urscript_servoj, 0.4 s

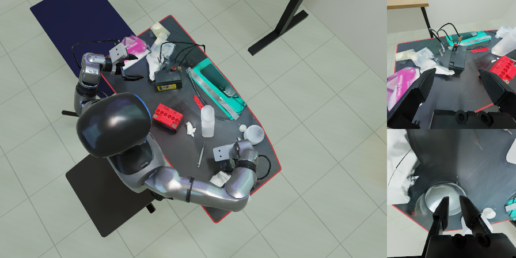R joints -96 -70 111 6 -8 -30 51, 261 -196 41, -5 1 -100, 47 88 -1, 20. L joints 18 39 71 -47 -18 74 -77, 164 279 173, 76 -31 -57, -34 -94 5, 82. Camera 70 -182 905, 15 19 -97, 78 -62 0
servoj([-1.6796, -1.2270, 1.9384, 0.1114, -0.1316, -0.5199, 0.8814]) # right
rq_move(194) # right
servoj([0.3072, 0.6734, 1.2415, -0.8218, -0.3209, 1.2992, -1.3462]) # left
rq_move(0) # left

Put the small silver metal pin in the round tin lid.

servoj([-1.6817, -1.2512, 1.9350, -0.0085, -0.0842, -0.3702, 0.9171]) # right
rq_move(193) # right
